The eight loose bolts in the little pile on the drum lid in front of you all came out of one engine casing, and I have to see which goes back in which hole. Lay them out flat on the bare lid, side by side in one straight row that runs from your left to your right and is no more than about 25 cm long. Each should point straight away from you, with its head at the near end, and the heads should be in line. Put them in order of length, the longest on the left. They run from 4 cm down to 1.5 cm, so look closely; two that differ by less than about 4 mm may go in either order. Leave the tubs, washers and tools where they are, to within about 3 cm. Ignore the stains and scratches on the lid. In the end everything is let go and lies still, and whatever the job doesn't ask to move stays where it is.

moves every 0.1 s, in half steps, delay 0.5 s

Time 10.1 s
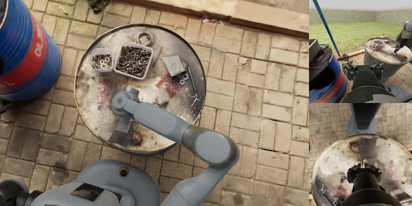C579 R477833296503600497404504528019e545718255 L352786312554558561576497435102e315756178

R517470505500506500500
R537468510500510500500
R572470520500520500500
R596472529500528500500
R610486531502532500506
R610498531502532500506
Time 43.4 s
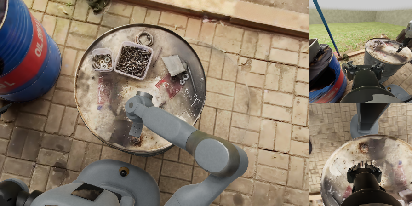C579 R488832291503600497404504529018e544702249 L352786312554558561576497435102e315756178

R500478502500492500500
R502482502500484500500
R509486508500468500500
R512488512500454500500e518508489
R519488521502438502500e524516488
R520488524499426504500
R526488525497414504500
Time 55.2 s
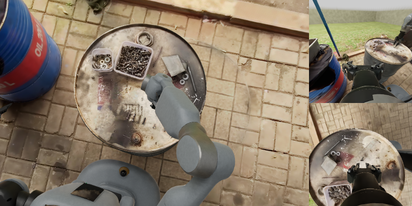C579 R503826312503600503459504409031e531688250 L352786312554558561576497435102e315756178

R500512500
R500508500
R500504500500498500469
R498504500500498500469
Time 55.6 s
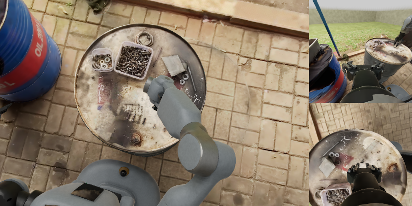C579 R505830311503600503460504409031e532690250 L352786312554558561576497435102e315756178

R498502502500500500479
R500502502500500500481
R500502500500500500481
R498502500500500500481
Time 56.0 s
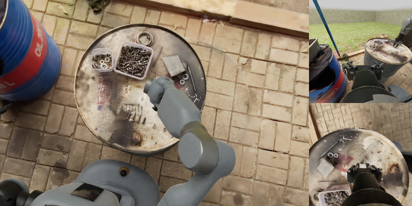C579 R505832311503600503460504409026e532691251 L352786312554558561576497435102e315756178

hold
hold
hold
hold
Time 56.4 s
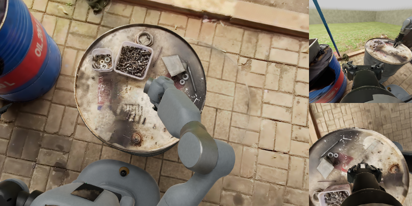C579 R505833312503600503460504408020e532691251 L352786312554558561576497435102e315756178

R500496498
R500492498
R500480500
R500470500
R487468480500496500490
R473468459500492500490
R455484431500488500490
R444498413500486502490
R448514414498486502490
R461522434498490500490
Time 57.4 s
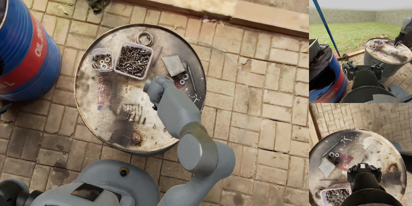C579 R505829311503600503460504408020e531689250 L352786312554558561576497435102e315756178

R478524464
R491522484e490504510
R498514498e490502508
R502510500
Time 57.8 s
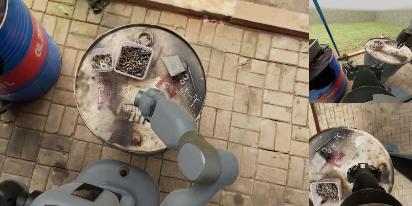C579 R496827298503600504468504405020e532684246 L352786312554558561576497435102e315756178

R502504502
hold
hold
hold
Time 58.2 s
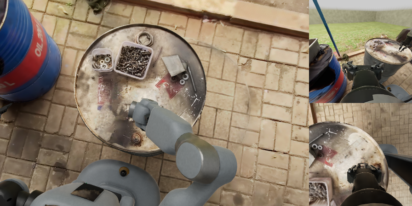C579 R492831292503600503471504404020e531685247 L352786312554558561576497435102e315756178

hold
hold
R500500500502500500514
R500500500502500500507
R499500496500500502505
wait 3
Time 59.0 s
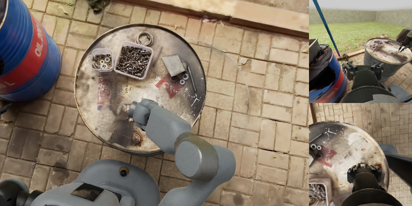C579 R492832292503600503471504404020e530685248 L352786312554558561576497435102e315756178

R500490500
R500480500
R502478502500506500500
R503482505500514500500
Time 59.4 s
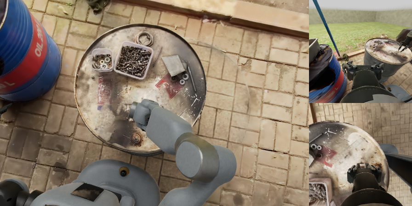C579 R492832292503600503471504404027e531685247 L352786312554558561576497435102e315756178

R506484511500534500500
R511486520500550500500e492490497
R518486527502566500500e484488499
R529486531501580496500
R531488532501590496500
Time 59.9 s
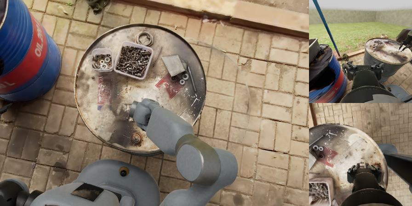C579 R492829292503600503468504405027e531683246 L352786312554558561576497435102e315756178

R530490536500594498500
R532492536500594498500
R536494539503594496500e495504505
R534496536503594496500e517516505
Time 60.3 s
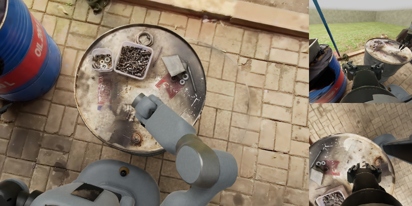C579 R495827294503600501432503427027e530681245 L352786312554558561576497435102e315756178

R525500533500596500500
R524502535500592500500
R531506534500586498500e544538506
R526508525500570498500e565548501
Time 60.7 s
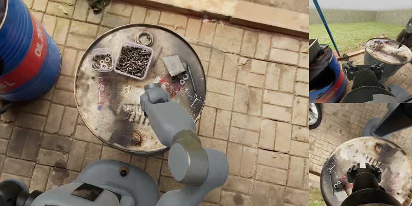C579 R502825298503600498401503489027e525679246 L352786312554558561576497435102e315756178

R509508520502558502500
R504506515500538502500
R504504511500522500500e531528499
R503502509500510500500e529522497
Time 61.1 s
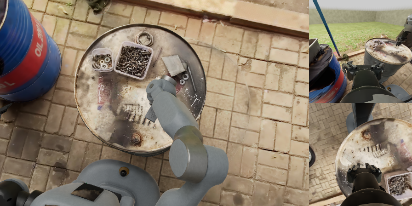C579 R507825303502600496417504555027e526682247 L352786312554558561576497435102e315756178

R495502503
R498500502
hold
hold
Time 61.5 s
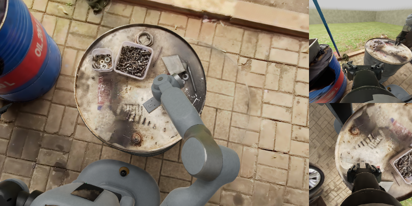C579 R509826305501600496441504581027e533688248 L352786312554558561576497435102e315756178

hold
R492508499502504500500
R487516496502510500500
R487522492500506502500
R493524495e519530505
R498522498e524532504
R498518498
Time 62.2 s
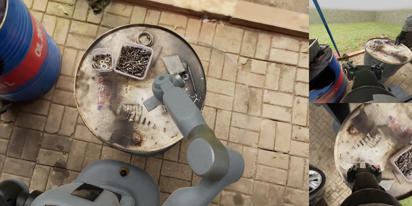C579 R510827306501600496445504584027e537691248 L352786312554558561576497435102e315756178

R500510502
R501506504
R501502504500500498473e510514500
R500502502500500498473e510512500
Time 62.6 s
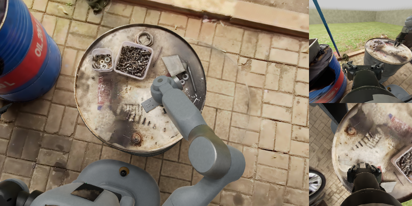C579 R508831305500600496448503585027e539694248 L352786312554558561576497435102e315756178

R498500502500502500483
R500500500500500500484
R500500500500500500484
R500500500500500500484
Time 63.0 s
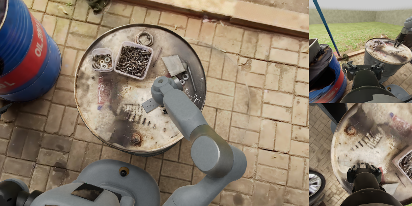C579 R508833305500600496448504585027e540696249 L352786312554558561576497435102e315756178

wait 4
R500496500
R500490500
R500480500
R498472500
R496476497500492500490e515498486
R497482493500484500490e517502487
R493490485500466502490
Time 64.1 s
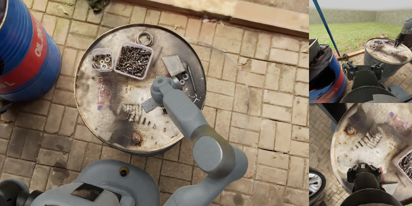C579 R508832305501600496448504585017e542697249 L352786312554558561576497435102e315756178

R493492481500450502490
R492492474500432502490
R494492466498416500490
R493494460498408500490
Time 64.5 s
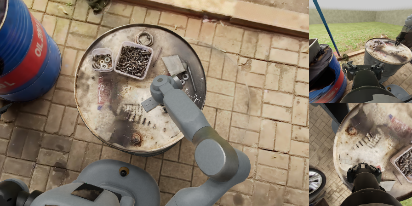C579 R509828305502600496445504583017e543696247 L352786312554558561576497435102e315756178

R490496462500406500490e535512476
R489500459498404502490e543526475
R483502458497402504490
R485506457498404502490
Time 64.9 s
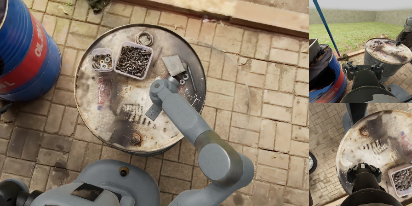C579 R509826303503600497415504553017e545695244 L352786312554558561576497435102e315756178

R496506455496404497490e445434501
R500510453497406495490e472464495
R497512457498406498490
R493512458496420499490
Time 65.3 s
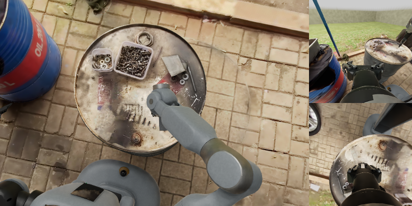C579 R508826298504600500401504483017e549695240 L352786312554558561576497435102e315756178

R496512467496436499490e459464505
R497510479498462500490e450462510
R505506485498478498490
R504512490498490498490
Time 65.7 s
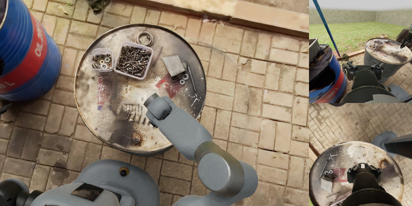C579 R505827294504600503428505431017e544687239 L352786312554558561576497435102e315756178

R501518494
R501518496
R500512498
R500506500
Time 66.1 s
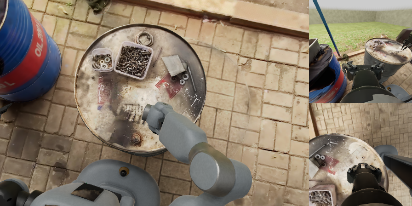C579 R503829289502600504469504405017e538683240 L352786312554558561576497435102e315756178

Re489494502
Re489494502
hold
hold
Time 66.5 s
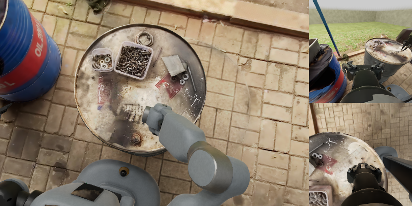C579 R503832288503600503471504404017e538684241 L352786312554558561576497435102e315756178

hold
R502500502502500500514
R502500500502500500508
R500500498500500500506
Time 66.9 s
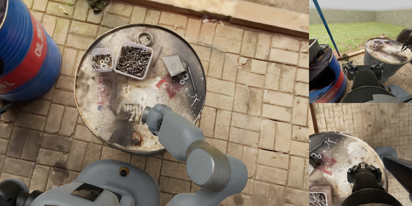C579 R503833288503600503471504404017e537684242 L352786312554558561576497435102e315756178

hold
hold
hold
R500490498
R500480498
